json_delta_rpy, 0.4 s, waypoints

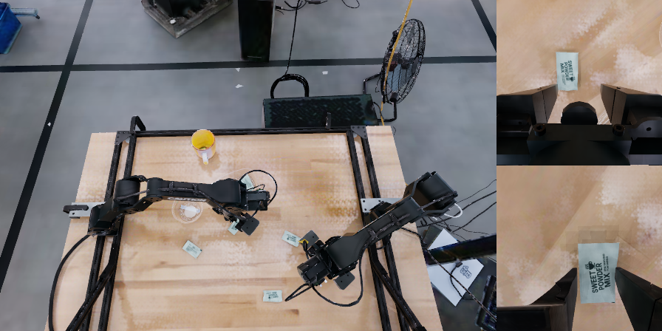R -128 -254 37, 1 -1 -100, 78 62 0, 33. L 14 30 50, -1 2 -100, 63 78 1, 52. Camera -211 -28 996, 40 0 -91, -2 -100 -1

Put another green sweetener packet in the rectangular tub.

{"right": {"position": {"x": 0.0, "y": 0.0, "z": -0.1}, "grip": 0.35}, "left": {"position": {"x": -18.5, "y": -8.4, "z": -41.4}, "rotation": {"roll": 0.1, "pitch": -0.1, "yaw": 0.1}, "grip": 0.66}}
